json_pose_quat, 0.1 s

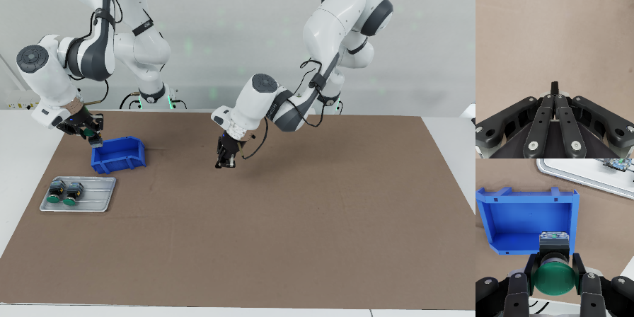R 419 -516 183, -19 -8 -98, 25 -97 3, 39. L 510 -76 135, 9 -37 -93, -97 -24 1, 0. Camera 1034 -24 881, -60 1 -80, 0 100 1
{"right": {"position": [0.419, -0.516, 0.183], "rotation": [0.028, 0.987, 0.126, -0.098], "gripper": 0.039}, "left": {"position": [0.510, -0.076, 0.135], "rotation": [0.120, 0.774, -0.604, 0.149], "gripper": 0.000}}

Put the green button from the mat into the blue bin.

{"right": {"position": [0.418, -0.506, 0.179], "rotation": [0.011, 0.988, 0.124, -0.089], "gripper": 0.000}}
